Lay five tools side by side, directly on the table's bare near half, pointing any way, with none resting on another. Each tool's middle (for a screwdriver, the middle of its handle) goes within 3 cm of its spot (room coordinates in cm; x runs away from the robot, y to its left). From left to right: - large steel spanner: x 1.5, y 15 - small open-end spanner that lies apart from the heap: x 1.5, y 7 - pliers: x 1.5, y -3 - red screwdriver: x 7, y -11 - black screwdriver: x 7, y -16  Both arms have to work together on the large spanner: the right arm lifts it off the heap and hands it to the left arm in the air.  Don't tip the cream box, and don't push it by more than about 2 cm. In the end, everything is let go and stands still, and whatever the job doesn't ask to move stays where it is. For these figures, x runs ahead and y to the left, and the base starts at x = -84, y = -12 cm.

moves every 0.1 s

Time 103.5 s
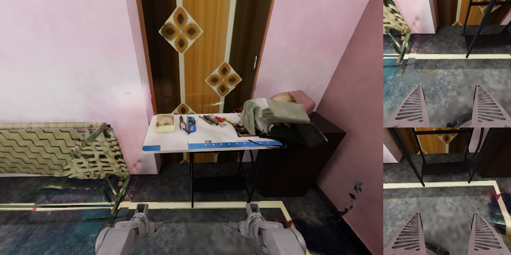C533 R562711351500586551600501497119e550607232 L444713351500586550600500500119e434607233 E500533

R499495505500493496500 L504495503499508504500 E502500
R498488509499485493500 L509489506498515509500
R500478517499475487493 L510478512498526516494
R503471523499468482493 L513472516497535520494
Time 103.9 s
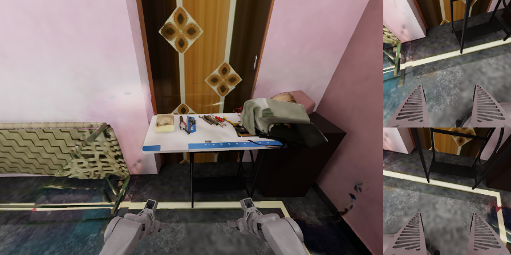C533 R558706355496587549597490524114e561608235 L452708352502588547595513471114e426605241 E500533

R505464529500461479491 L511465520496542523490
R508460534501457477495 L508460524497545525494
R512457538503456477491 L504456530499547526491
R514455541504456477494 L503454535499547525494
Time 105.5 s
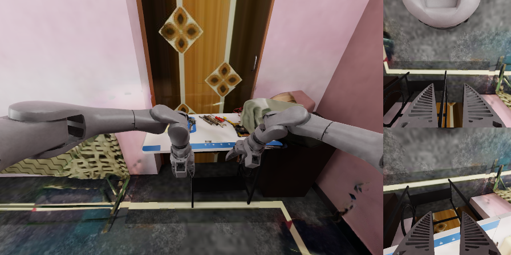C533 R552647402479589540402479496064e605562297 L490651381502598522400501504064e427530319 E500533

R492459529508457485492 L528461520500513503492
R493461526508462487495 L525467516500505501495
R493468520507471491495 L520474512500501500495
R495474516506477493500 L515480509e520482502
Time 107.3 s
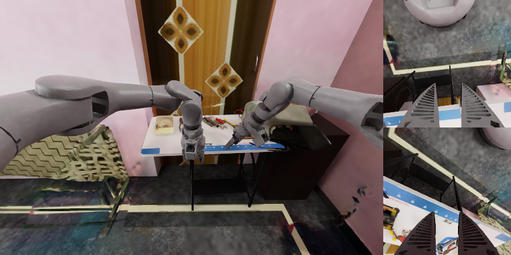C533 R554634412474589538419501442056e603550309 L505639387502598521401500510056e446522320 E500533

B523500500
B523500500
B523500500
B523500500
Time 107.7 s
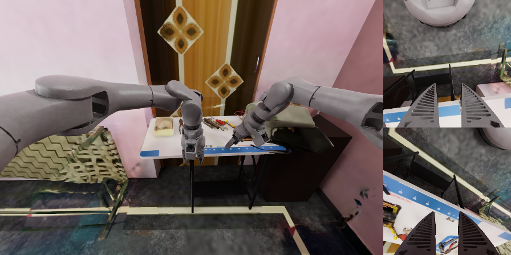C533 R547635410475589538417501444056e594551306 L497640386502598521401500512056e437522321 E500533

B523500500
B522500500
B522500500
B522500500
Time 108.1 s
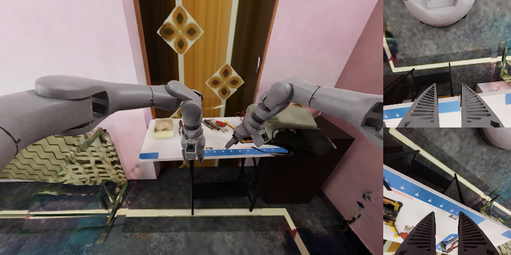C532 R552631411475589538417501444056e599547306 L503636387502598521401500513056e442519322 E500533

B523500500
B523501500
B523501500
B523501500
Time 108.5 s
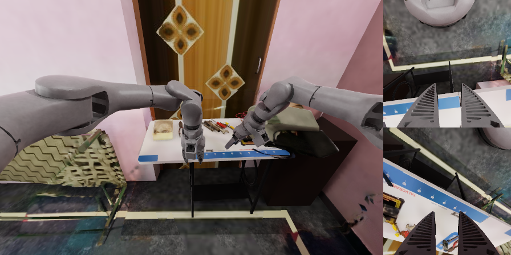C533 R555629412474589538418501443056e604545308 L506634387502598521401500511056e446517321 E500533

B523501500
B523501500
B523501500
B523501500
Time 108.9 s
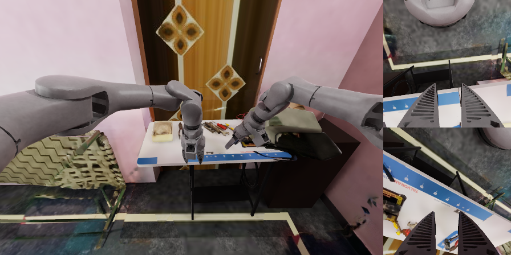C533 R551634409475589538417501444056e598550305 L501639386502598521401500513056e440522321 E500533

B523501500
B522501500
B522501500
B522501500
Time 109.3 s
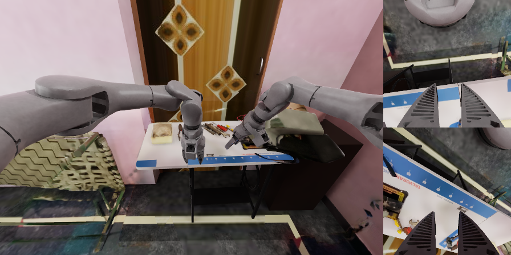C533 R550640408474589538418501443056e599556305 L501645384502598521401500511056e441528318 E500533

B523501500
B523501500
B523501500
B523501500
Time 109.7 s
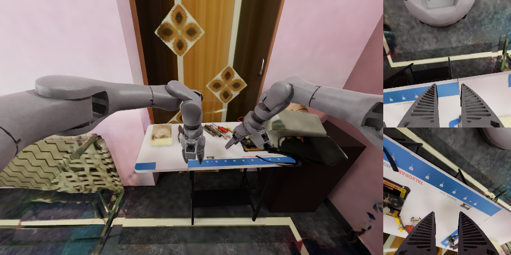C533 R550633411475589538417501444056e598549307 L501638387502598521401500512056e441521322 E500533

B523501500
B523501500
B523501500
B523501500
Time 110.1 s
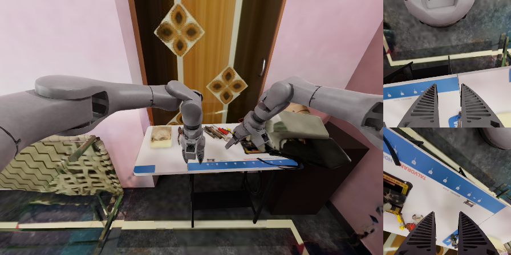C533 R552635411475589538417501444056e600551307 L503640387502598521401500512056e442523321 E500533

B523501500
B522501500
B522501500
B522501500
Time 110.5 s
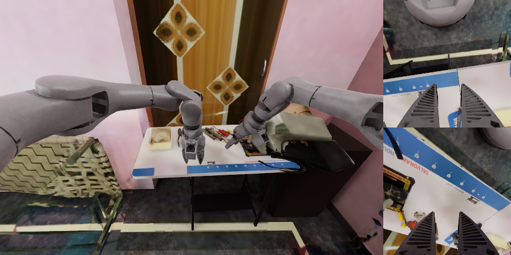C533 R556630413474589538418501443056e604546310 L507635389502598521401500511056e447518323 E500533

B523501500
B523501500
B523501500
B523502500
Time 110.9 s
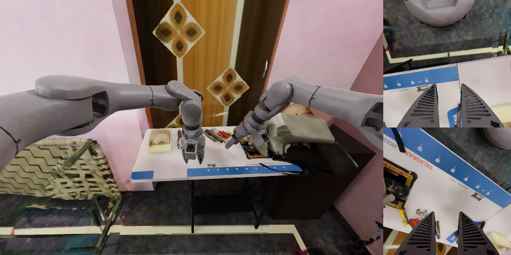C534 R553631410475589538417501444056e600547306 L504636387502598521401500512056e443519322 E500533

B523502500
B523502500
B523502500
B523502500
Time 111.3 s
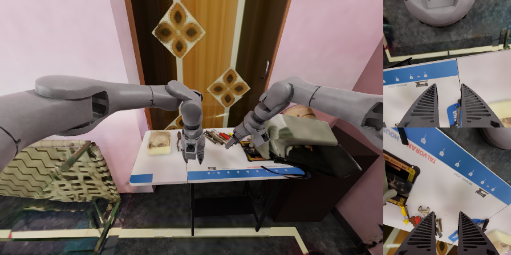C534 R554634405475589538418501443056e602550301 L504639381502598521401500512056e444522315 E500533

B523502500
B522502500
B522502500
B522502500
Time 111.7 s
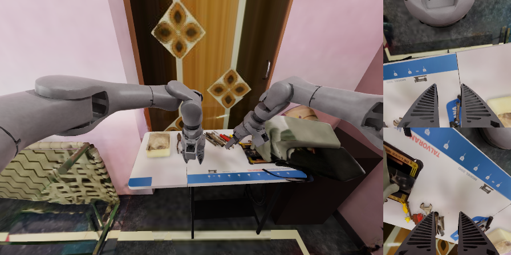C533 R552636408475589538417501444056e600552305 L502641384502598521401500512056e442524319 E500533

B523502500
B523502500
B523502500
B523502500
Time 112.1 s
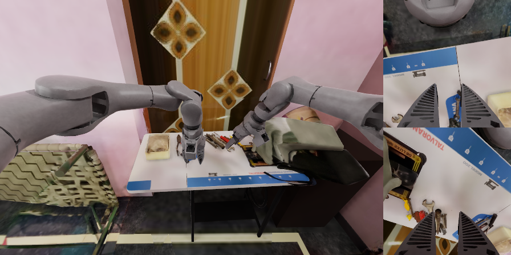C533 R553633416475589538418501443056e601549312 L503638392502598521401500512056e443521326 E500533

B523502500
B523502500
B523502500
B523502500
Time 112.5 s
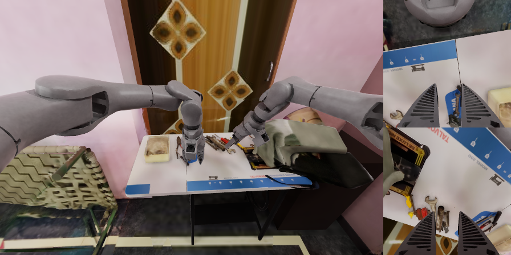C533 R552634412474589538418501442056e602550309 L503639387502598521401500510056e444522321 E500533

B523502500
B522502500
B522502500
B522502500
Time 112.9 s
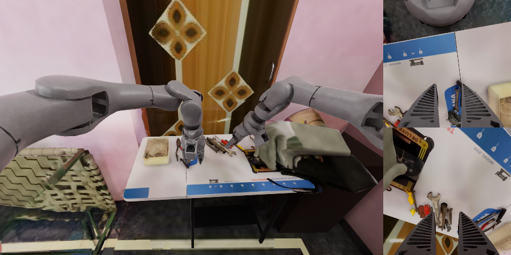C533 R558633410475589538418501443056e606549307 L508638386502598521401500512056e448521321 E500533

B523502500
B523502500
B523502500
B523502500
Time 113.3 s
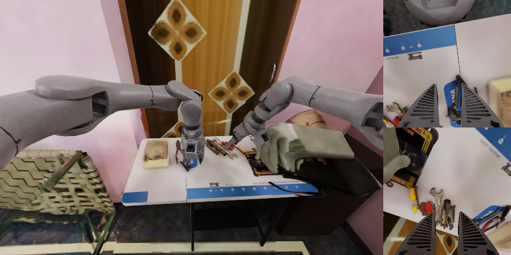C533 R553638410474589538418501443056e602554306 L504643385502598521401500511056e444526320 E500533

B523502500
B523503500
B523503500
B523503500
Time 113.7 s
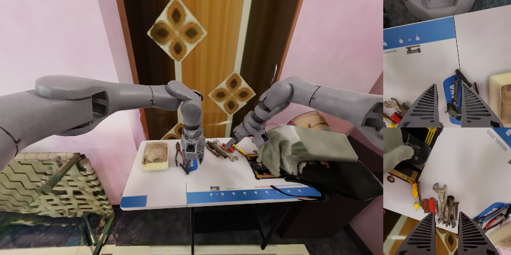C533 R552632413474589538418501443056e600548309 L502637388502598521401500511056e443520322 E500533

B522502500
B522502500
B522502500
B523502500
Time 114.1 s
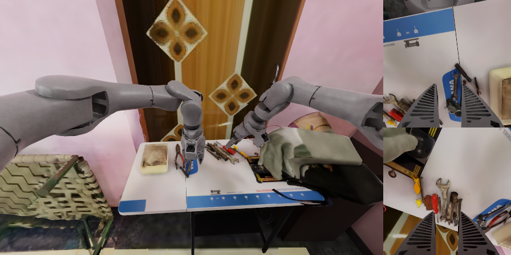C533 R550635410474589538418501443056e599551307 L501640386502598521401500511056e442523320 E500533

B523502500
B523502500
B523502500
B523502499
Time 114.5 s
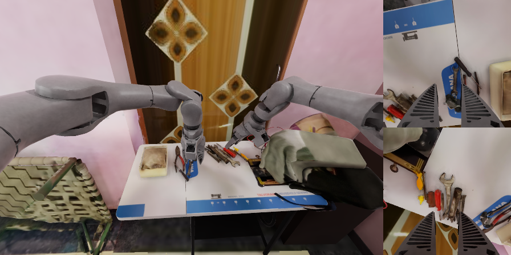C533 R552633409474589538418501443056e601549306 L503638385502598521401500511056e443521319 E500533

B523502500
B523502500
B523502500
B523502500
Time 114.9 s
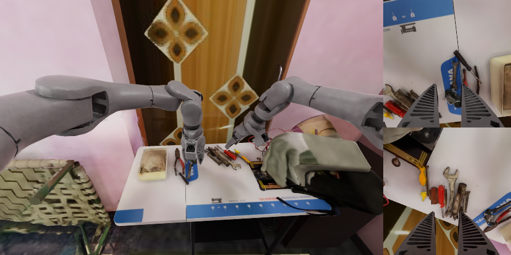C533 R553637414475589538418501443056e601553311 L503642390502598521401500511056e443525324 E500533

B522502500
B517502500
B512502500
B508502500
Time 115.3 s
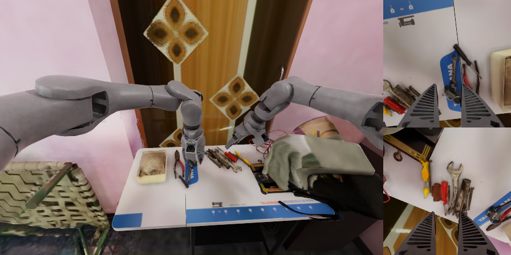C533 R549632410475589538418501443056e597548306 L500637385502598521401500512056e440520320 E500533

B505502500
hold
hold
hold
hold
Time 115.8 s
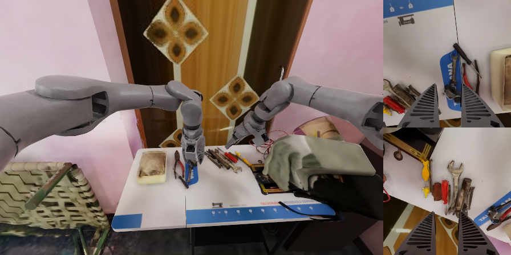C533 R549632409475589538418501443056e597548306 L500637385502598521401500512056e440520320 E500533

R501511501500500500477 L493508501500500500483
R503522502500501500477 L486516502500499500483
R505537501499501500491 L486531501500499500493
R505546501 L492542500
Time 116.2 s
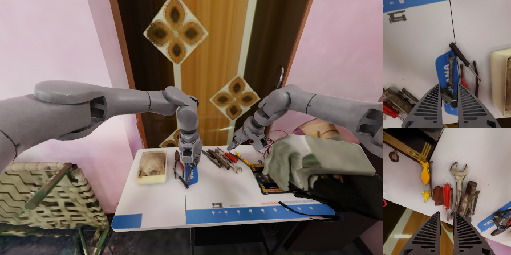C533 R551641411475589539417501444031e596551305 L497644386503598521401500511037e439523320 E500533

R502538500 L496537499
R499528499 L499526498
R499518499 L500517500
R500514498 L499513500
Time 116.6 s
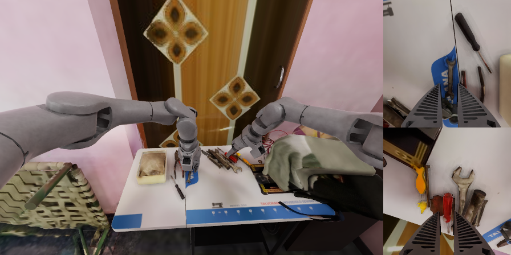C533 R551650411475589538417501444031e594556305 L496653386503598521401500511037e440528320 E500533

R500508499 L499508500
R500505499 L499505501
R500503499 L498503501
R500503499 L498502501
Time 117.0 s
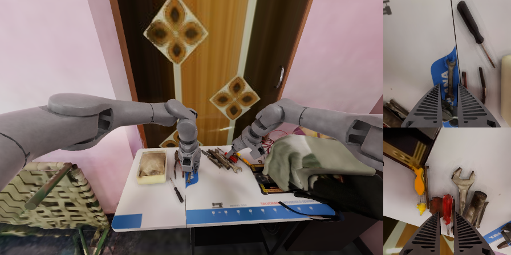C533 R551651411475589538417500444031e594556305 L496654386503598521401500511037e441529320 E500533

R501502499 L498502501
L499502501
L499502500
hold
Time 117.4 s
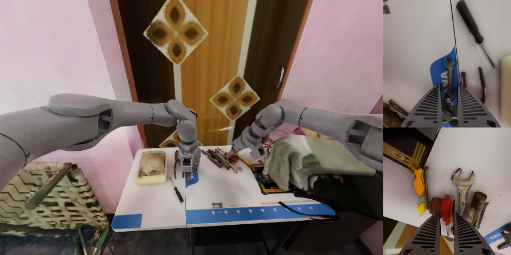C533 R551652410475589538417501444031e594557305 L496655386502598521401500511037e441529320 E500533

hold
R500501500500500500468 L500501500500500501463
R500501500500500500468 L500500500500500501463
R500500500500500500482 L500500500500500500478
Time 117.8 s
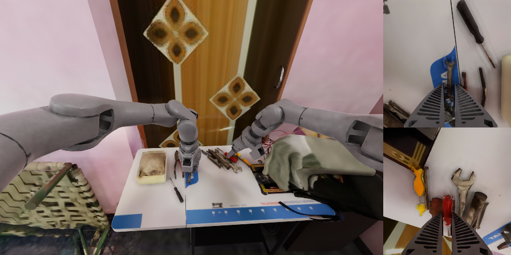C533 R551652410475589538417501444019e594557305 L496655386502598521401500511022e441529320 E500533

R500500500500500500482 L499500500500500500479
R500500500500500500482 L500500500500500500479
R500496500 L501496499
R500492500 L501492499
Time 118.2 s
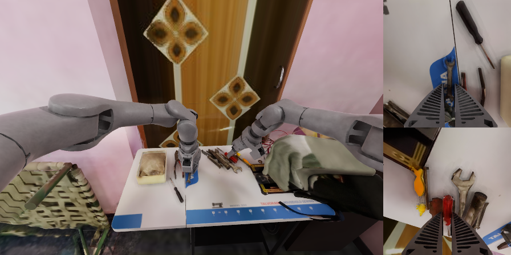C533 R551652410475589538417501444019e594556305 L496655385502598521401499511022e441529320 E500533

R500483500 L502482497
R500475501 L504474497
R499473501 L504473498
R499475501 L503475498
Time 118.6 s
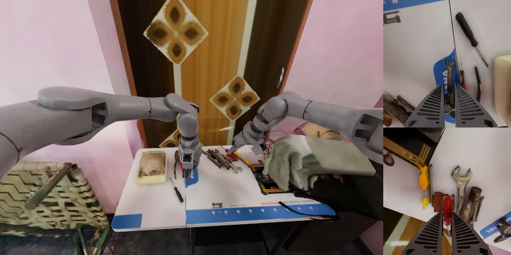C533 R551645410475589538417501444019e595553305 L496648384502598521401499511022e438525320 E500533

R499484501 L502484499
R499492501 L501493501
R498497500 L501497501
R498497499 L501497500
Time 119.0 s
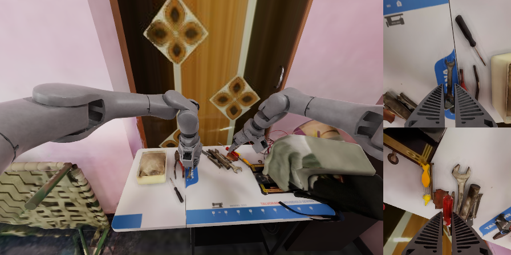C533 R551642410475589538417501444019e596552305 L496644383502598521401499511022e437523320 E500533

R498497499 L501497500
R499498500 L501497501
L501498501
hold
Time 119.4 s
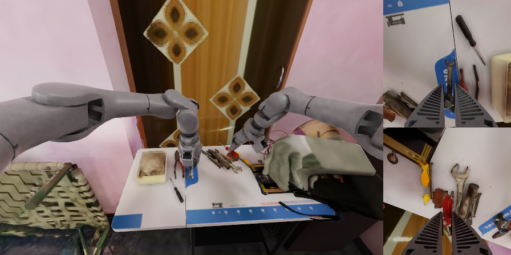C533 R551641410475589538417501444019e596552305 L497644384502598521401499511022e437523320 E500533

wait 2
R493495494500502500490 L496496495
R487490487500503500490 L491491491500499500490
R476489472499506500490 L480485484500498500490
R468488462499508500490 L472481478501497500490
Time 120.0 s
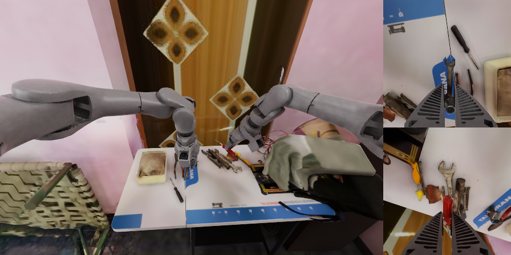C533 R543634405477588541413500451019e598553303 L492640378501598521400499510022e428520318 E500533

R460497451499510499490 L463486471501496500490e454479484
R457505447499513499490 L458492466500495500490e453480479
R452508444499516500490 L457495466501495499490
R447508441499517500490 L456500465501495499490
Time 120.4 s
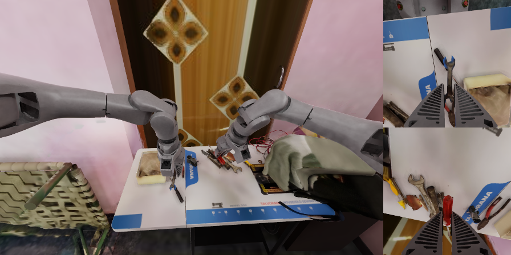C533 R531633391484588544407501463019e599560300 L479637366501598521400500505022e412515311 E500533

R445510438498518500490 L453504464500495500490
R444510440498517501490e486505506 L454504464500495500490e459495467
R445512444499515502490e488470523 L458512468501495500490e466499469
R450498460503516502490 L465517475502495499490
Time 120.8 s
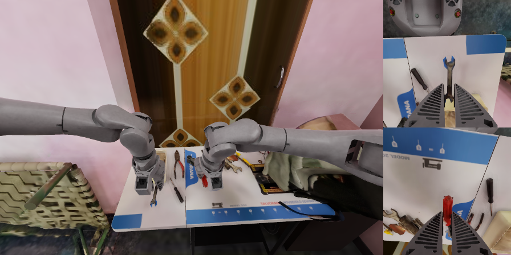C533 R508641363496590543401501487019e592562302 L459642350499598521400499498022e395515299 E500533

R462506477504513501490e471460532 L479526484501497499490
R471520487504509501490e469486519 L491532492
R482522495502504501490 L498527496
R492520501 L499520497
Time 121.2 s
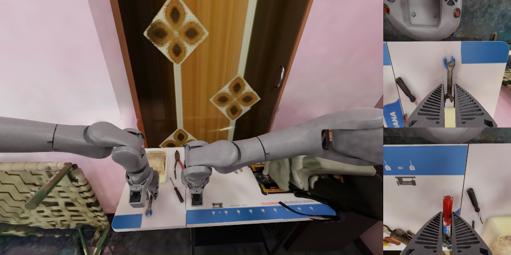C533 R500647358500589545400501497019e584555310 L455650347499598521400500496022e392520296 E500533

R498517501 L500514499
R499513500e496487506 L500511499
R499507501501500501516e497484507 L500507500500500501514e504499504
R498496506502500501516 L499504500500500500514e503498504
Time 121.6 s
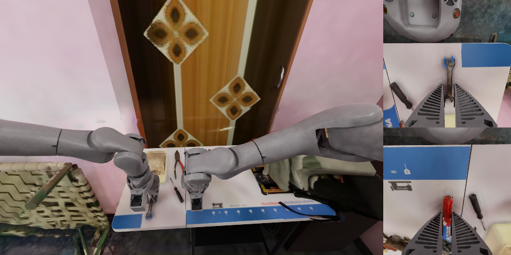C533 R499652358500589545400501497019e583553311 L454654346498598521400499496022e393521298 E500533

R499498503501500501514 L501500503501500500513
L501500502
hold
hold
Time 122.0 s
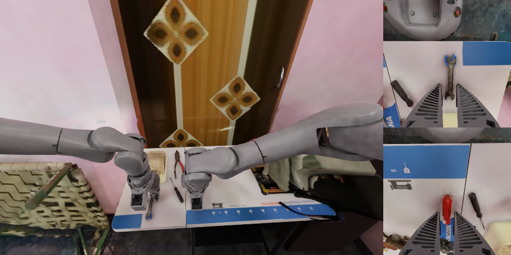C533 R499652358499589546400501497032e583553311 L455654347499598522400499495034e394520298 E500533

hold
hold
hold
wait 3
R500489500500500500522 L499490500
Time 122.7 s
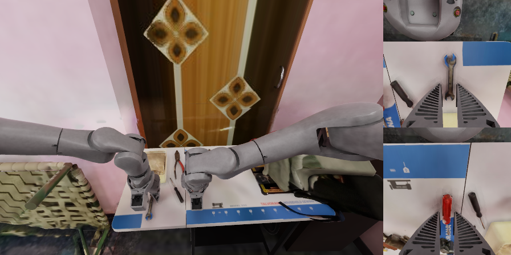C533 R499651358499589546400500497036e584551311 L455654347498598522400499496034e394520298 E500533

R500477500500500500522 L499479500
R513464508498497499513e514459506 L507461502499497499522
R527457515496492498500e526444503 L514449504498494499522
R544463533496487498500 L536456512495486498512
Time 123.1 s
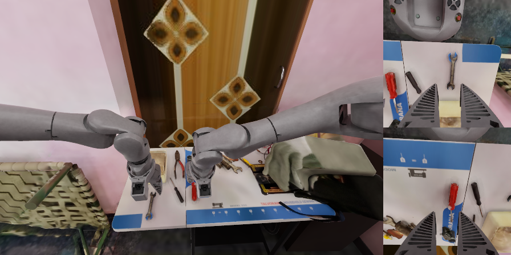C533 R505639362496590543401501489053e590539311 L459639347497598518401500488053e395514298 E500533

R557479539495484497500 L554469517493478497500
R568490540493483496500 L560484518492475497500
R567490540493483497500 L558494513491476498500e561489536
R568490539493483496500 L537509507494485499500e547491525
